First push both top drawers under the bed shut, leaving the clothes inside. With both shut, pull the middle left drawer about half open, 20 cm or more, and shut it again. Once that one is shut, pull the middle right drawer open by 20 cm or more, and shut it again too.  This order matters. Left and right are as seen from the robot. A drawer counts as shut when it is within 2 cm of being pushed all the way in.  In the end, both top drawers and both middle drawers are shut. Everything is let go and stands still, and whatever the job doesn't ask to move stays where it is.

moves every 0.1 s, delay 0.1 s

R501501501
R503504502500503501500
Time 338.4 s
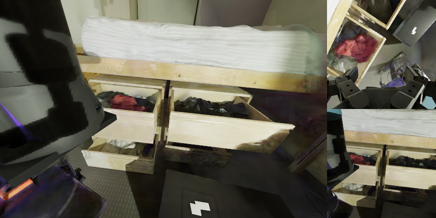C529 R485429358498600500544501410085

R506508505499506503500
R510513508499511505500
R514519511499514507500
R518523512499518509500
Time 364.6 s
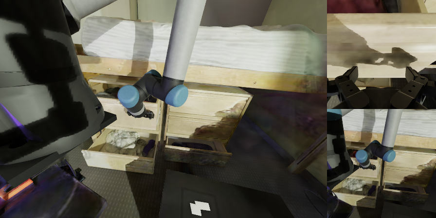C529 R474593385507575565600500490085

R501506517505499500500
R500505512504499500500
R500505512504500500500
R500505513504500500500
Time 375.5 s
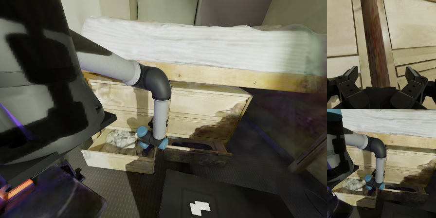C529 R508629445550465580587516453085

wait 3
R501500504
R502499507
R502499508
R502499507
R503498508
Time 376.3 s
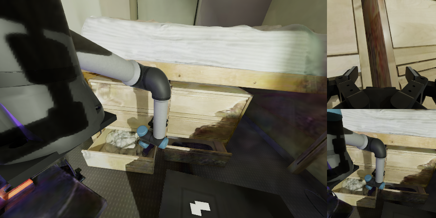C529 R508630446549465580587516453085

R503498508
R503498506
R502498506
R502498506
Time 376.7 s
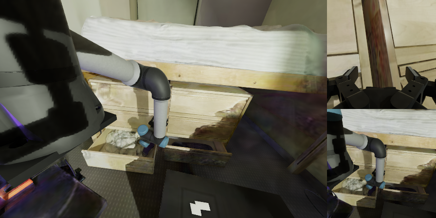C529 R509629448549465580587516453085

R502498506
R502498505
R502498505
R501499505
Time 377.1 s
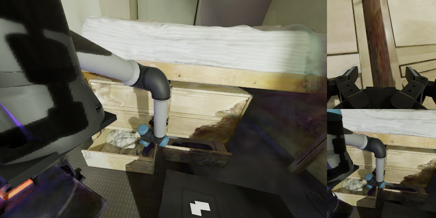C529 R509629450549465580587516453085

R502499505
R502499504
R502499503
R501500502
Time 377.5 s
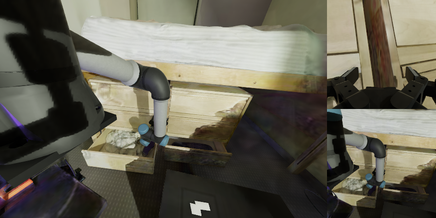C529 R509629451549465580587516453085

R501501502
hold
R501501500
R500502499
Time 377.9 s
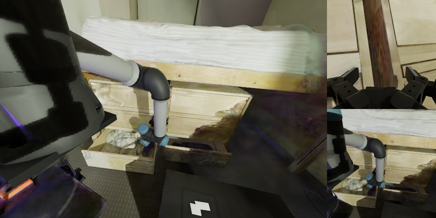C529 R509630451549465580587516453085

R500502499
R500503500
R500503499
R500504499
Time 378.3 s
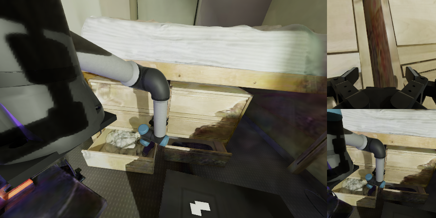C529 R509630451549464579587516453085

R500504498
R500504499
R500504499
R500504499
R500504499
R500504499
R500504499
R500504499
R500504499
R500504499
R500504499
R500504499
R500504499
R499505498
R498505497
R498506497
R498506498
R498505499497500501500
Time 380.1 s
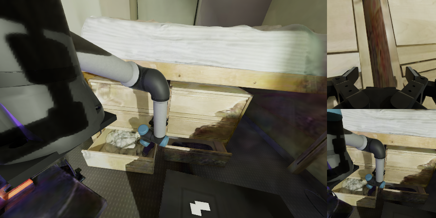C529 R509630451549464579587517453085

R498505498494500501500
R498505498491500501500
R498504498491500501500
R498505499491500501500
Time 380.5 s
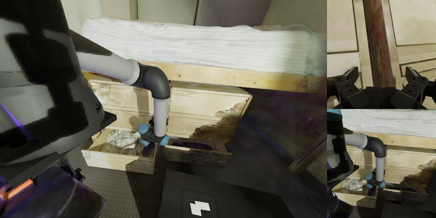C529 R509630450550468581587515452085

R498505499491500501500
R498505499490499501500
R498505498490499501500
R498505498490499501500
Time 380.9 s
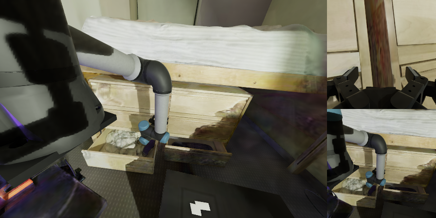C529 R509629450550476583587511451085

R498506498490500501500
R498506498490500501500
R498506498490500501500
R498506497490500501500
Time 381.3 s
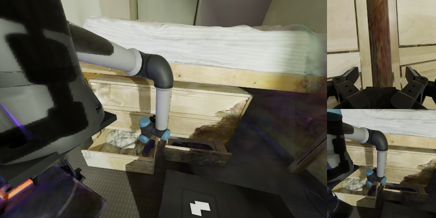C529 R509629451550484585587507450085

R498507496490500502500
R497508494493500501500
R497509493496500501500
R497509492
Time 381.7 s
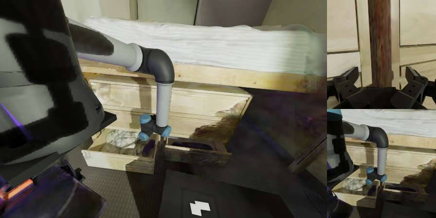C529 R509629450550491586586504450085

R497510491497500501500
R497509491496499501500
R496509491496499501500
R496509490496500501500
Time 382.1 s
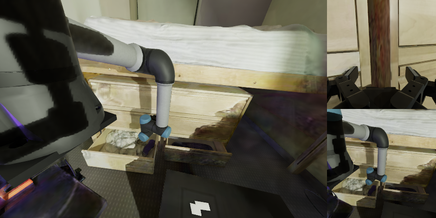C529 R509629449550491586587503450085

R496509489497500501500
R496509487497500501500
R496509487497500501500
R496509486496500501500
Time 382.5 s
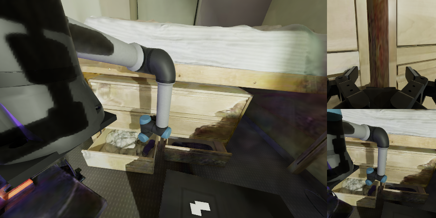C529 R509629447550491586587503450085

R496509485496500501500
R496509484496500501500
R496509485497500501500
R496509487497500501500
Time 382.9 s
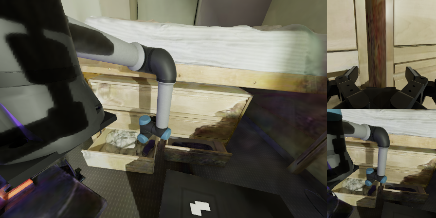C529 R509629444550492586586502450085

R496509488497500501500
R496509488497500502500
R496509487496500502500
R496509489497500501500
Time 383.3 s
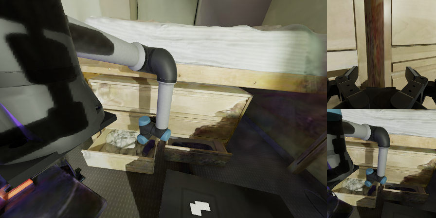C529 R509629442550493586586503450085

R496508490497500501500
R496508490
R496509489497499501500
R496508491497499501500
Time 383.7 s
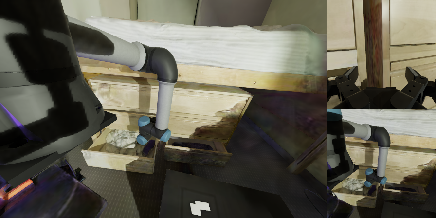C529 R509629440551493586586502449085

R496508491497500501500
R496509491497500501500
R496508491497500501500
R496508492497500501500
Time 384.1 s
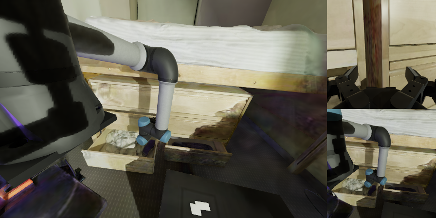C529 R508628439550494586586502450085

R496509491497500501500
R496509492
R496508492
R496508491497500502500
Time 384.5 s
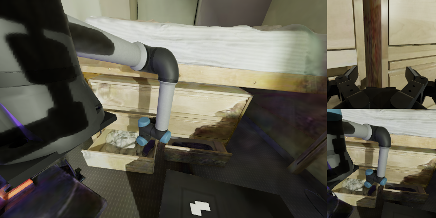C529 R508628438550494586587502450085

R496509491497500502500
R496508492497500501500
R496508493
R496508492497500501500
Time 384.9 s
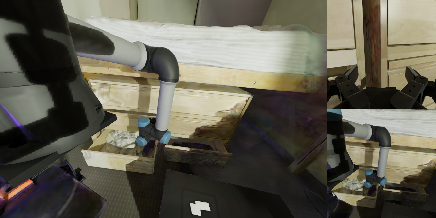C529 R508628437550494586586502450085

R496508492497500501500
R496508492497500501500
R497508493
R497509494
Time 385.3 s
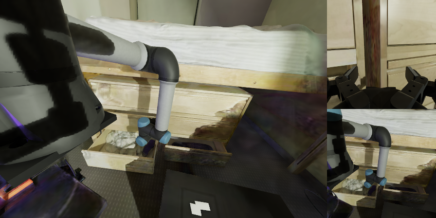C529 R508628436551494586586501449085

R496509495
R496508494
R497508494
R497509494
R497509495
R497508495
R497508495
R497509495
R497509495
R497508495
R497508495
R497509495
R498506497
R499502499
R500500499
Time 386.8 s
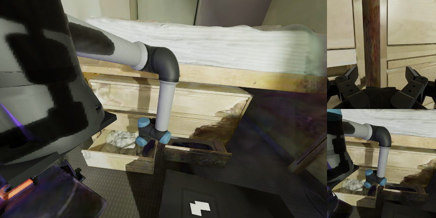C529 R508628436550495586586501450085

R500497500
R495495503495497501500
R491493506491495501500
R487492508489493501500
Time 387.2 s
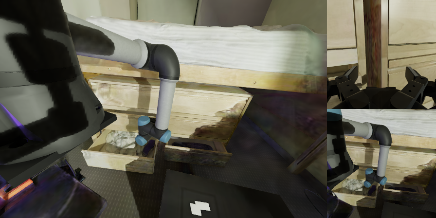C529 R507628436549500587587500451085

R492492507492495501500
R492493508492495501500
R491494510491494501500
R488494511489493501500
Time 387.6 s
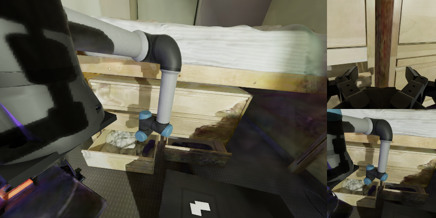C529 R503627438542511590591497458085

R492494509493495501500
R492495509493495501500
R491496510492495502500
R488496513489493502500
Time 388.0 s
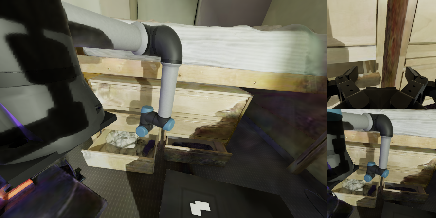C529 R499626440535522591593494465085

R491496510492495502500
R492497511493495502500
R491498511493495502500
R489498514491494502500
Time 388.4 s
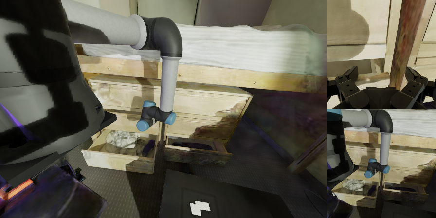C529 R494627443528534590596494472085

R491498512492495502500
R491499512492495502500
R491500512492495503500
R489500514491494503500
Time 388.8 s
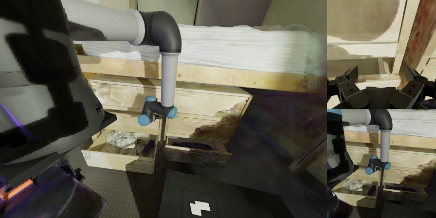C529 R490628446521545587598495479085

R491499514492495503500
R491501513493495503500
R491502513493495503500
R490503513492495503500
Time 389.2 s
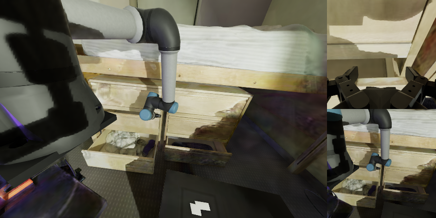C529 R486630450513554583599497486085

R489504513492495503500
R493503509495497502500
R497504504
R500505499
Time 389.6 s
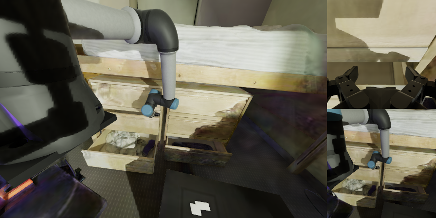C529 R483631453507561579600500491085

R500505498
R500503498
R500502497
R500502495
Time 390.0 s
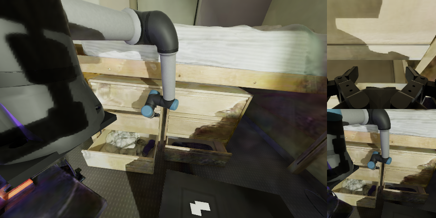C529 R483632453507561579600500491085

R500502494
R499502492
R499502491
R499501490
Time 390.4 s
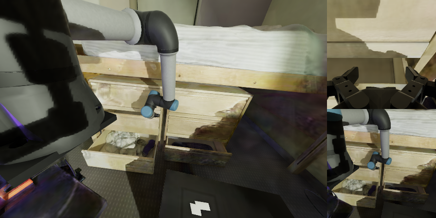C529 R483633452507561579600500491085

R499501489
R499500488
R499500487
R499500486
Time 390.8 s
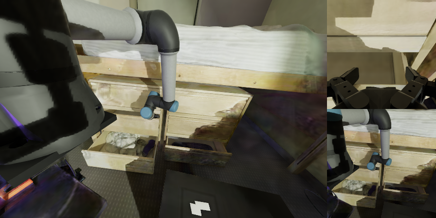C529 R482633448507561579600500491085

R499500485
R499500484
R499499484
R499499484
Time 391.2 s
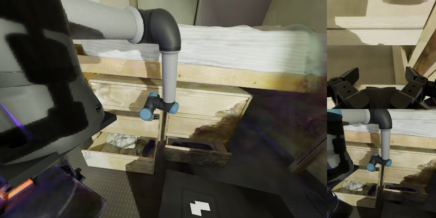C529 R482633443507561579600500491085

R499499484
R499500484
R499500484
R499500484
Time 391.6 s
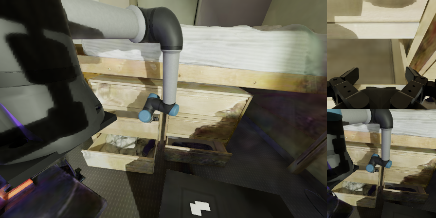C529 R481633438507561579600500491085

R499499484
R499499485
R499499485
R499499485
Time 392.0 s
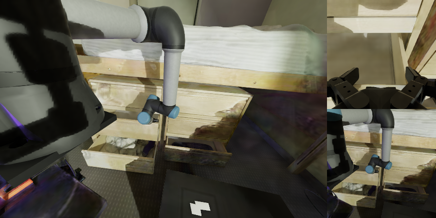C529 R481633433507561579600500491085

R499499484
R499499484
R499499484
R499499484
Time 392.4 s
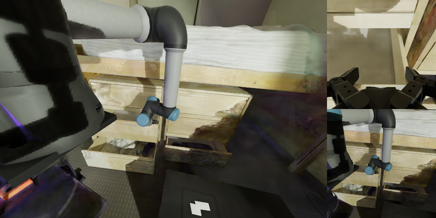C529 R480633428507561579600500491085

R499499484
R499500485
R499500490
R499500490
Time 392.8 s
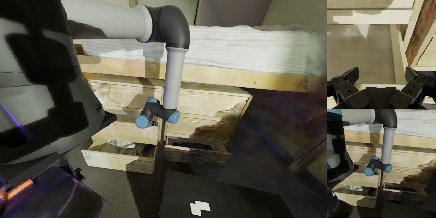C529 R480633423507561579600500491085

R499500489
R499500488
R499501490
R499501490
